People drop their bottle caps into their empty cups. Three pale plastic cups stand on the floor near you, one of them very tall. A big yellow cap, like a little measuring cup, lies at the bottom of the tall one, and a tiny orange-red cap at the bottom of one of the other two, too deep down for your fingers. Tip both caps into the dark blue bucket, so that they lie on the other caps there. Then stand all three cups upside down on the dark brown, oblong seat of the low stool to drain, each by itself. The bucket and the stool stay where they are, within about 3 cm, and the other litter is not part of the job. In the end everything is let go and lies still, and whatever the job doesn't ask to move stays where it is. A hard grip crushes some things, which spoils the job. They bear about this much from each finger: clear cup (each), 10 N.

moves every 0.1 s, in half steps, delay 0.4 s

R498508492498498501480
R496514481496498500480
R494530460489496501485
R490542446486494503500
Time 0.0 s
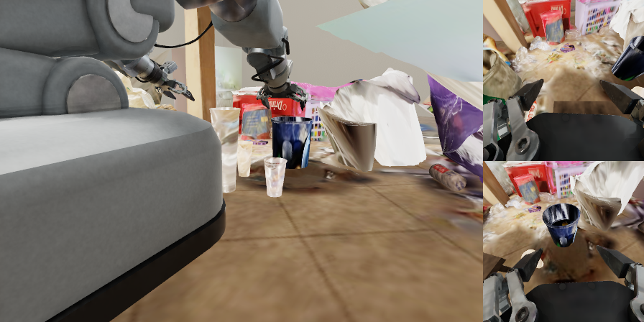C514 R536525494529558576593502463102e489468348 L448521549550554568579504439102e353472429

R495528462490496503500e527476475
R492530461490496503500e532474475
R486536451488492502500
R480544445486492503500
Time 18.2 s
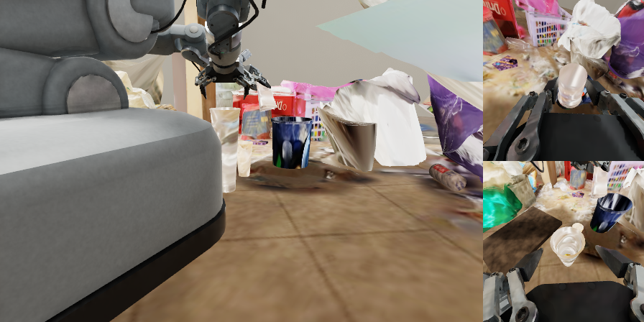C514 R489516471497564577600502503100e503439326 L519510540574550544562474426048e373464508

Re514498504 L422498496505494509500
L452496493505498504500
L449500494505496504500
L436502492504494507500
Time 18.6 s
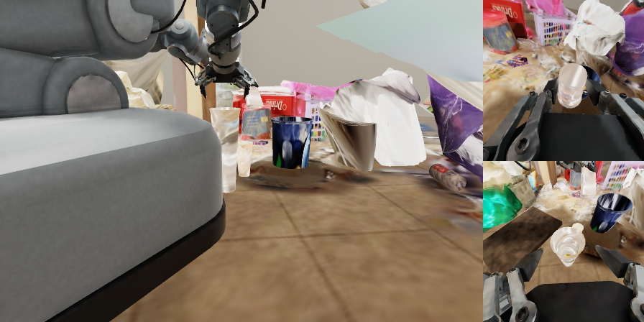C514 R489516471497564577600502503100e503439326 L508509539571552548565479427048e364462506

L421508490505494509500
L451502491e462488482
L449510492500498504500e461488480
L438510496502496503500
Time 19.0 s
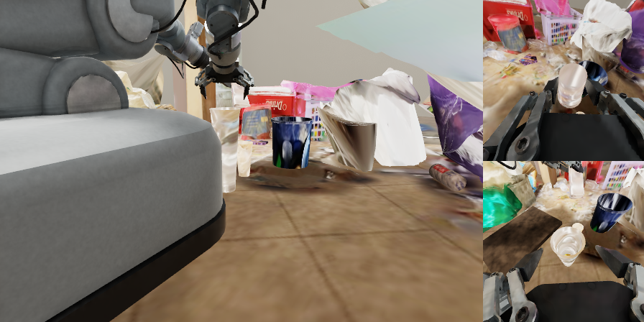C514 R489516471497564577600502503100e504439326 L496509538567553552568484428048e355458505

L424514495503496505500
L451510491
L451512491502498503500
Re514498504 L440514490505496504500
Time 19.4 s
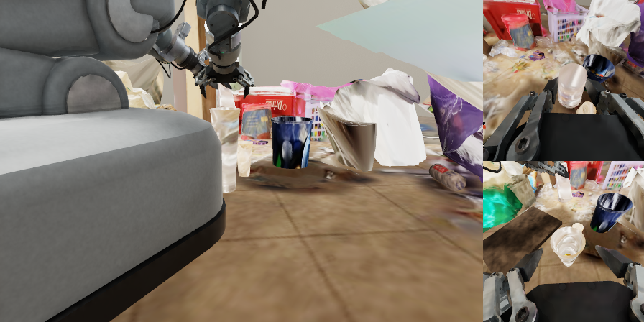C514 R489516471497564577600502503100e504439326 L484510537564554555570489430048e346455502

Re514498504 L424524488504496507500
L449516492
L448516493501498506500
L439514493503496505500
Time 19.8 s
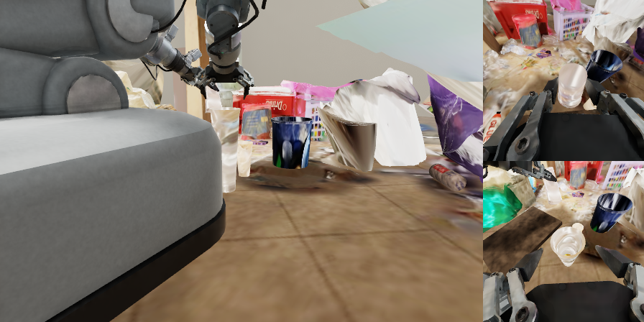C514 R489516471497564577600502503100e505439326 L473512536562554557572492431048e338449500

L428520490503496505500
L448516493
L455514493500498504500e479480487
L462510494502498503500e481484487
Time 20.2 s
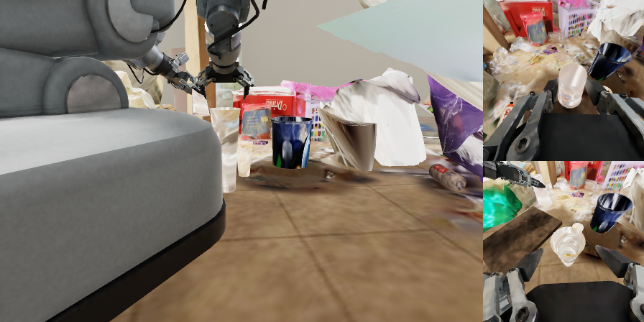C514 R489516471497564577600502503100e506439327 L462515535559555560573496432048e332443499

L463508496
L469506497501498502500
Re514498504 L475508496
Re514498504 L484506495501498502500
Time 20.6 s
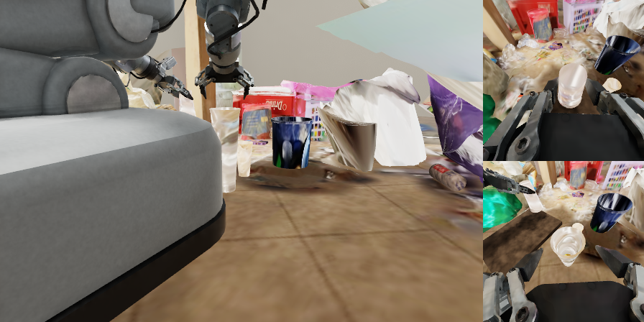C514 R489516471497564577600502503100e506439327 L451518533556555561574499433048e327437497

L485504497
L480506497
L479506500500498504500
L481506499
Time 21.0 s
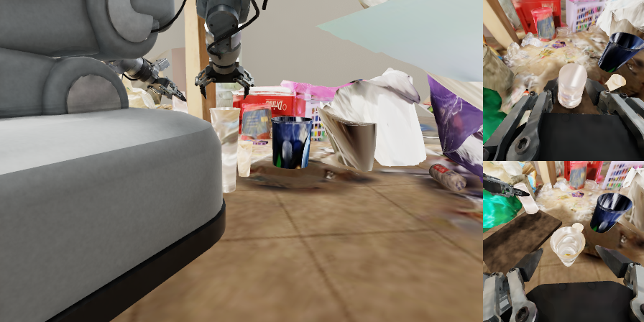C514 R489516471497564577600502503100e507439327 L446519533555555562575500434048e324434496

L484502500
L488502500
L495502498
hold
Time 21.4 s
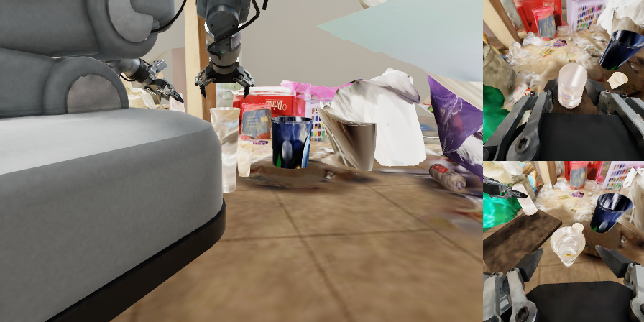C514 R489516471497564577600502503100e508438327 L444520532554556563575501434048e323433496

hold
hold
hold
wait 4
R499506503 L500504500
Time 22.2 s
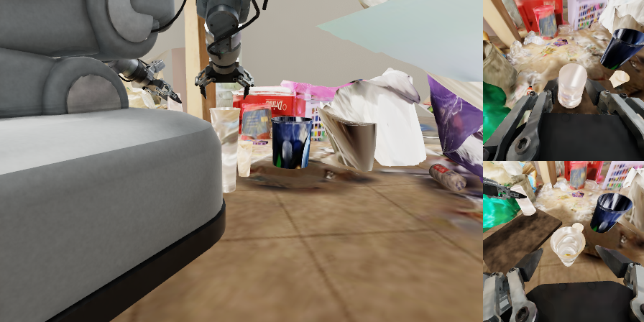C514 R489516471497564577600502503100e508439327 L442521532554556563575501434048e323432496

R498512505 L500510500502500499500
R498526513 L502522499
R499534519 L501530497502500499500
R498542522 L501530497
R499546523 L501530497502500499500
R497546523 L503520496
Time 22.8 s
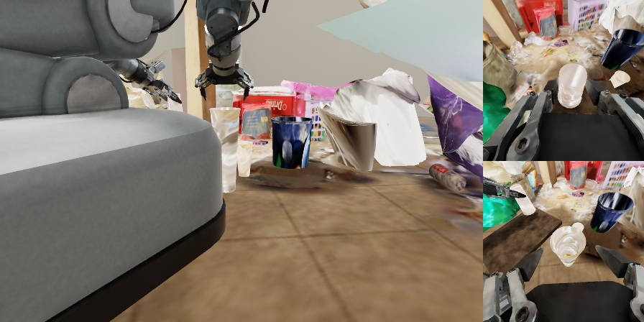C514 R489518472497564577600502503100e507440328 L442522532554555564576502435048e323433495

R498542522 L501514497
R498536517499498498495 L502506499500500500524
R499532514499498498495 L502504499500502500524
R499522510500500500494 L502502499500502500518
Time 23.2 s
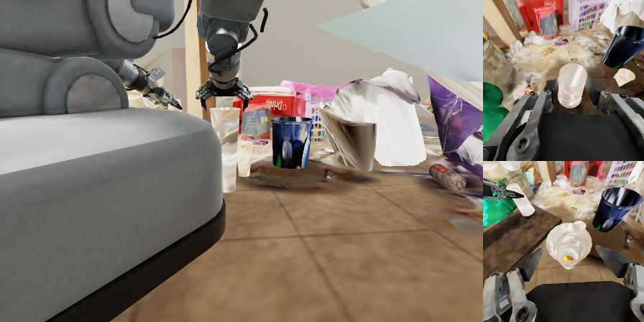C514 R489526476497564577600502503100e505447332 L442527532554554565576502435048e325437494

R498516508500500500494 L500502500500500500506
R498508505500500500494 L498492497
R499502503500500500494 L495484491
R498500501500500500494 L487464485
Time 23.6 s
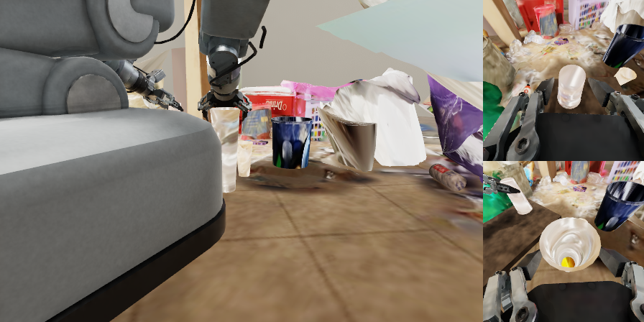C514 R489532480497564577600501503096e504452336 L442528532554554565576502435068e325438494

R498500501500500500494 L483452478
R498500501500500500495 L486442471495500496500
L490440469491500492500
L501448474486500487500
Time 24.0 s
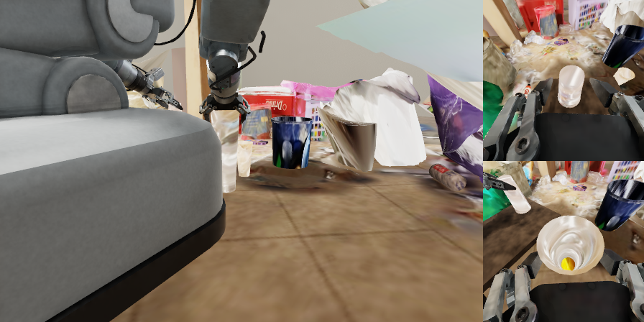C514 R489534481497564577600501503089e504454336 L441526531554554565576502435071e324436494

L513456479481500483500
Re510498501 L525462484477500476500
Re510498501 L527466487476500474500
R502490499 L528470489476500474523
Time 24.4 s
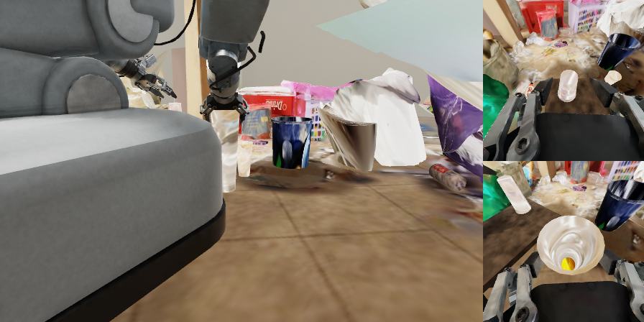C514 R489534481497564577600501503086e504454337 L438515526555555563577497436071e320426496

R502478499 L528468489476500474523
R504458503503502505500 L527468491477498476517
R507444508505504509500 L527468491477498476505
R512432514509508516500 L529466490476500474500
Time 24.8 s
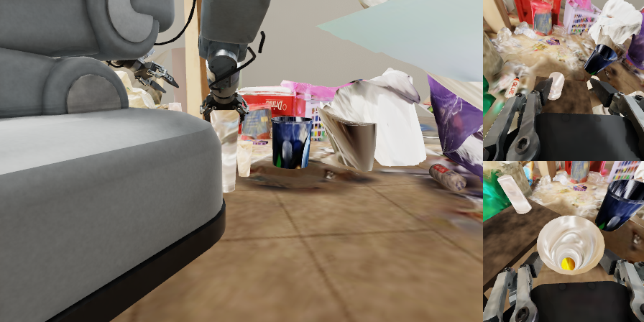C514 R488534481497564577600501503086e504454337 L442509521563556554575474439074e318418497

R514426517513510523500 L527468491476500474500
R521428520517512527500 L528468493477498476500
R524432523517514530500 L527470494477498476500
R526436522517516530500 L528472493476498474500
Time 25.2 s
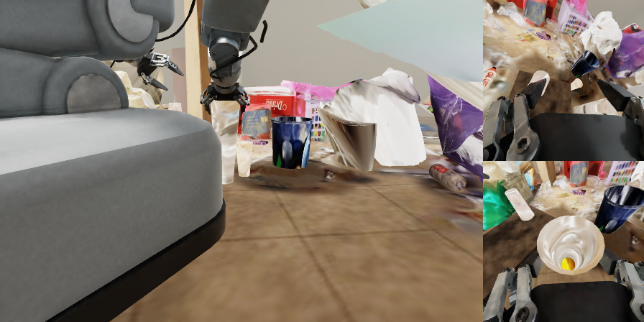C514 R489526481495563578600506501086e505451335 L447504518572553544569450447093e318413498

R525432525517516530500 L526478497477498476500
R523442524516514532500 L529484498477500476500
R525446525518514531500 L530490499476500474500
R526460522517516530500 L530496504476498474500e500542484
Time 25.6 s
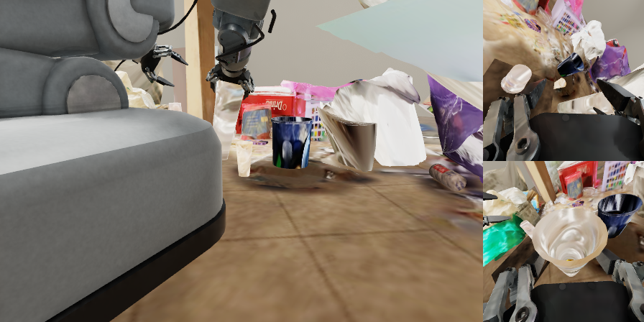C514 R492512485491552585596527494084e503448332 L452499515581547536559430460093e318411499

R525472520515516531500 L528498505476498474500e501548481
R523482521516516532500 L525500504475496475500
R527486524517516530500 L526502506476496477500
R526490522515516531500 L529502502477498476500
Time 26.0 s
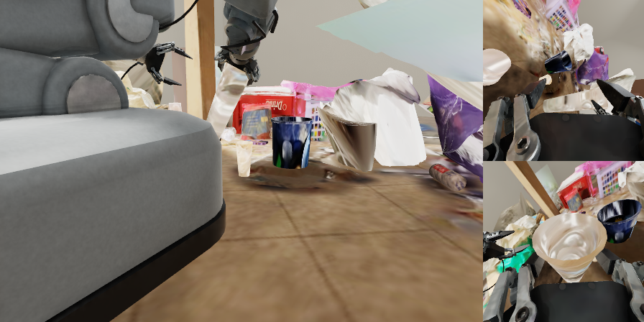C514 R496500490489539591586549490084e499449331 L458496513588538529545414475093e318415498

R526488522516516532500 L528500505476498474500
R524488523516516532500 L527500508476496474500
R525490525516516532500 L528500509477496476500
R523490521514514529500 L526500506478498478500
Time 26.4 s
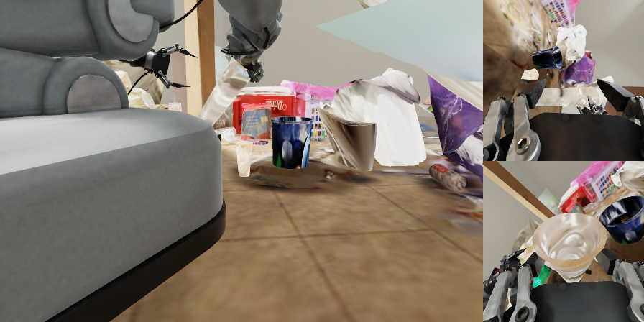C514 R500496494491526596571569488084e492453333 L464496512593527524530405493093e319425494

R521492518511512524500 L523500508482498480500
R517492513511510519500 L518500508485498486500
R510494510507506512500 L508500507492498491500
R506492510506504510500 L507498505493498492500
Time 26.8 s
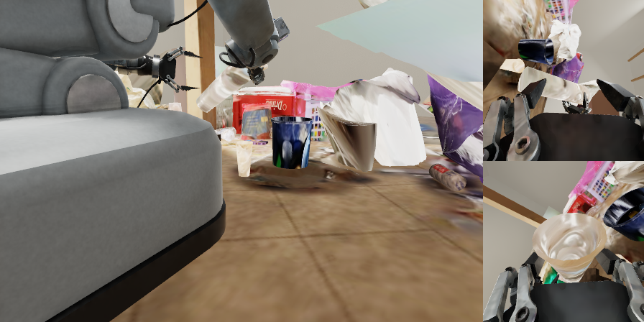C514 R504493499497513599552585490084e485458337 L470497512597515521513401511093e322435491

R508494509507504512500 L511498503490498490500
R509494511506506515500 L514496501489500488500
R507498508504504511500 L509498504493500492500
R504496507505504509500e511504503 L506498506496498493500e507518487
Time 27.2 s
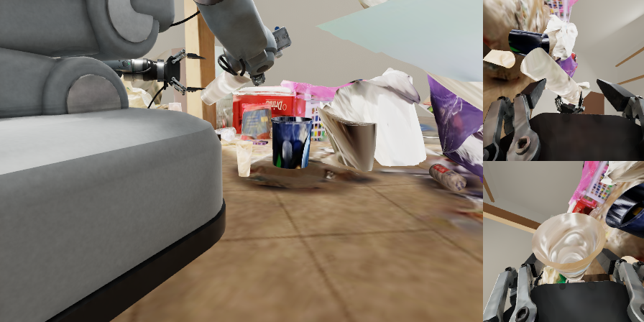C514 R507492501502507600541591493084e481461340 L473497512597508521504402520093e325441489

R504498507505504509500e514502504 L506496503493498492500e506520485
R500500504 L505498504494498494500
L501496506
L499496507
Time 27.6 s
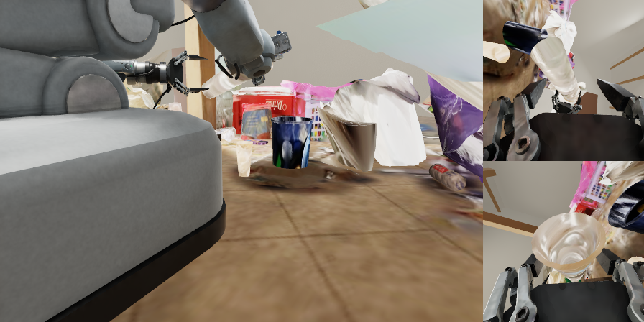C514 R509491503505503600533594496084e479463342 L475497512598504521498404527093e326445488

L500496504
L500496504
L500494504
L500496504
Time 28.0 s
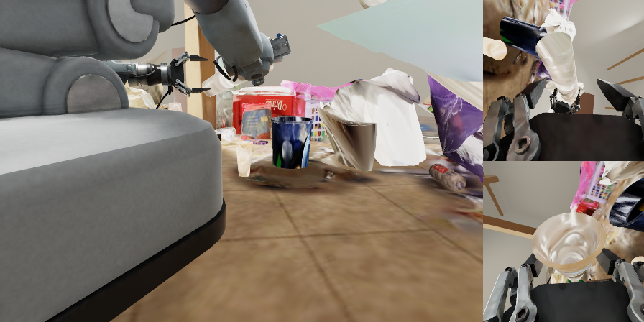C514 R509491503506502600531595497084e480463342 L476497512598502521496405529093e327447486

hold
hold
hold
L500500496497498499500
L502502492493498499500
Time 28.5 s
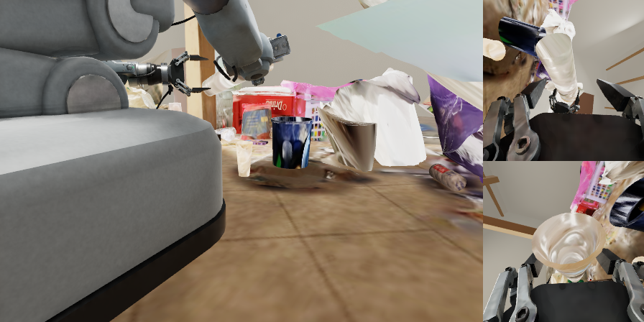C514 R509491503506501600530595497084e481463342 L476497512598502522495404529093e327447486

L510504481484494500500
L514508472478492501500
L528510468478494501495
L536510475479494500495
L545506491488496500494
L543504499494500501494
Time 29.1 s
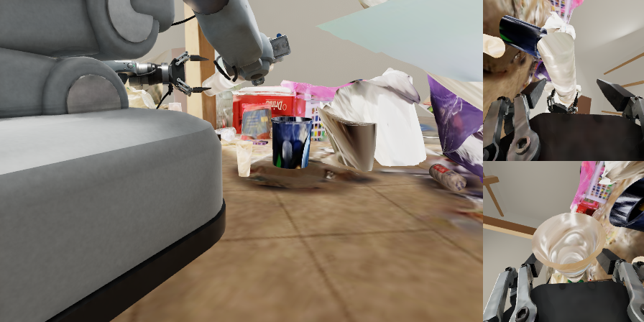C514 R509491503506501600530595497084e481463342 L476497511597503526493407536093e327448485

L536504507498500501494
L521504504
L519506501
L519506501
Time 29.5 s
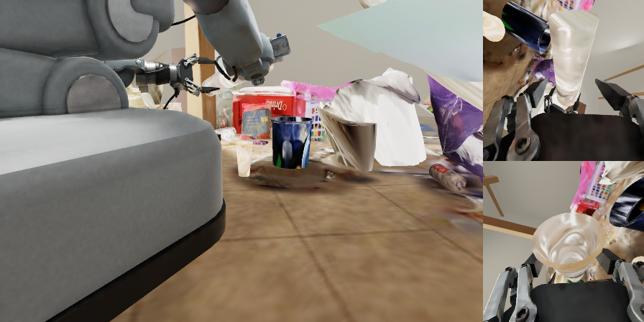C514 R509491503506501600530595497084e481463342 L484498508596506529491412546088e331454481

L519504501
L517506502
L514506501
L514506501499502503495
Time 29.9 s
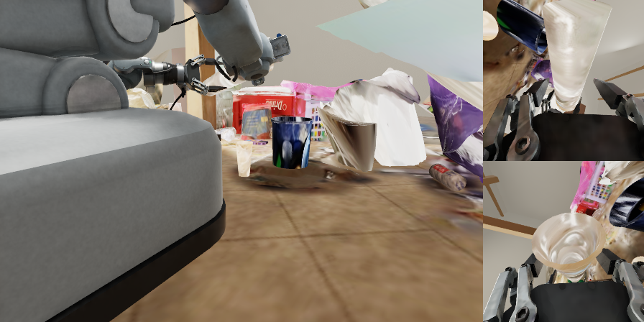C514 R509491503506501600530595497084e481463342 L488498509595506529491412546084e334457481

L516506500499502503495e509512492
L512504500500500500494e508512491
L504502500500500500494
L499506498499500503494
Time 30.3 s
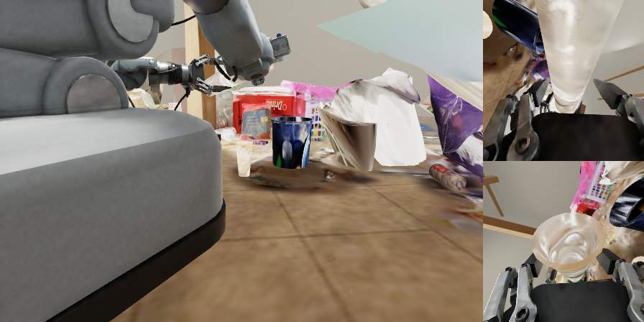C514 R509491503506501600530595497084e481463342 L491498510595506529491412546083e336459481

L501502497499500503494
L500502496500500500494
L500502496500502500494
L499504498500500500495
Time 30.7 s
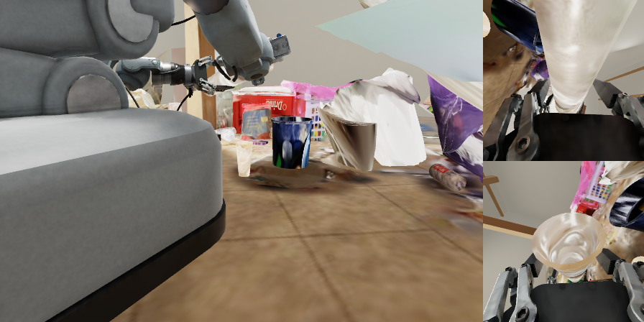C514 R509491503506501600530595497084e481463342 L493499511595506529491412547076e337461481

hold
hold
hold
hold
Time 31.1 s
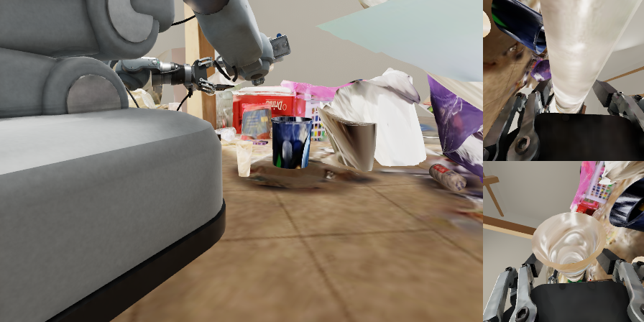C514 R509491503506501600530595497084e481463342 L493499510596506529491412547069e337461481

L502500499500500500505
L500500500500500500505
hold
hold
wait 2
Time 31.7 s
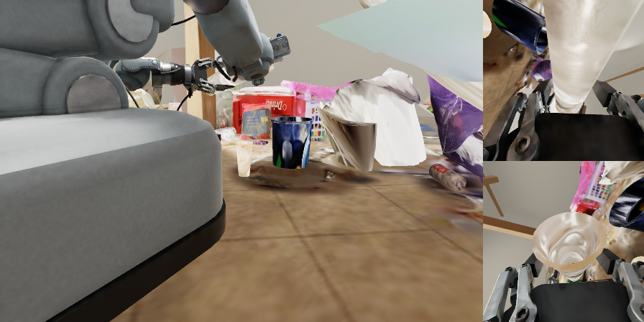C514 R509491503506502600530595497084e481463342 L493499510595506529491412547070e338461480

hold
L500500500500500500495
L500500500500500500495
L500500500500500500494
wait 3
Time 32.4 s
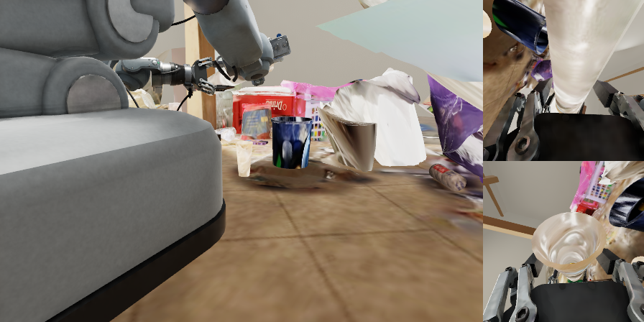C514 R509491503506502600530595497084e481463342 L493499510595506529491412547070e338461480

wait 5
R500498500500500500518
R500498500500500500518
R500500500500500500513
hold
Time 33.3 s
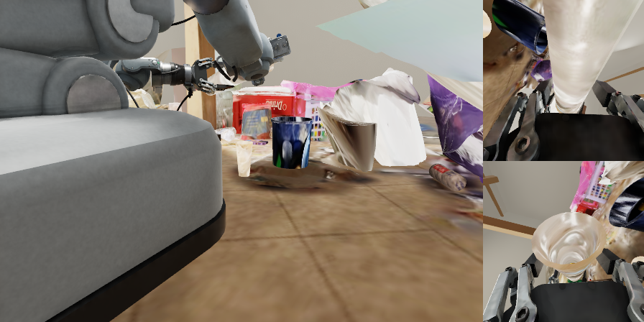C514 R509491503506502600530595497084e481463342 L493499510595506529491412547068e338461480

hold
hold
hold
R500502488
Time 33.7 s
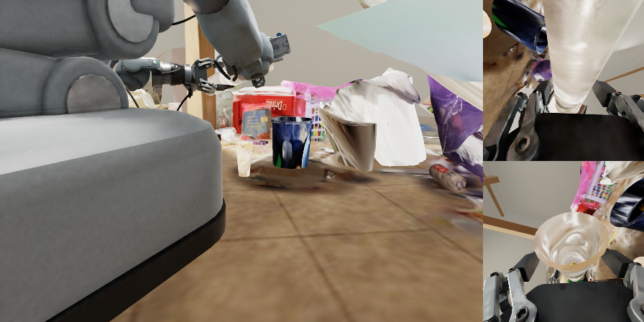C514 R509490504506501600531595497100e481463342 L493499510595506529491412547068e338461480

R499502478
R500500454 L494502506
R500496438 L487506510
R499500429496500497500 L484510529502496503500
R497502430495498496500 L486510545505494504500
R497504449496498493500 L499506563510488506500
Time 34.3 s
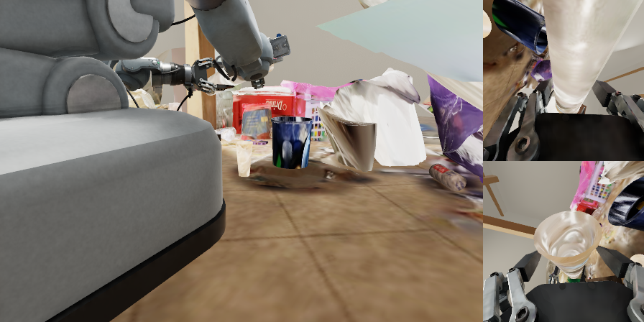C514 R509491500506501600530595497101e480461339 L493499510596506529491412547068e337461481

R496510468495498491500 L508506576514484508500
R497508483496498493500 L513500559510488506500
R500508491496496493500 L517502559511488508500
R497510495497496490500 L526506566514484508500e536532491
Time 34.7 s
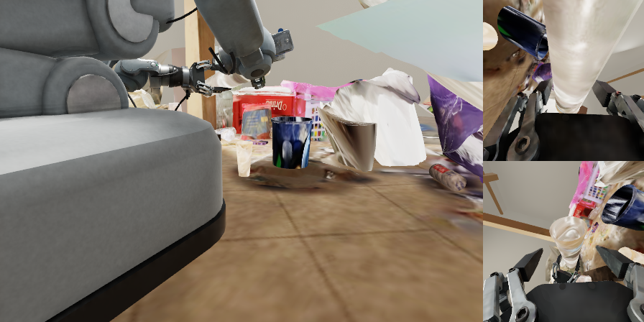C514 R508491487505503600532595495101e480451331 L490501516594508532493411545068e337460481

R497512495496496489500 L530502573514482508500e547538490
R498508497496498493500 L516502548508488507500
R498510497494498494495 L516504548510488506500
R495510496495496491495 L523512561512484509500
